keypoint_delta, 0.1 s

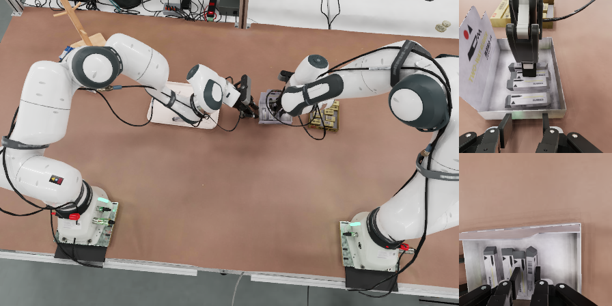R 230 1063 662, -17 99 4, 98 17 -7, 23. L 134 1063 669, 70 71 -5, -7 0 -100, 40. Camera 1085, 2 91 41, 100 -2 0

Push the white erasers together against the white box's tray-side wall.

R526503501456480498461498498 L500500501501501504501501496
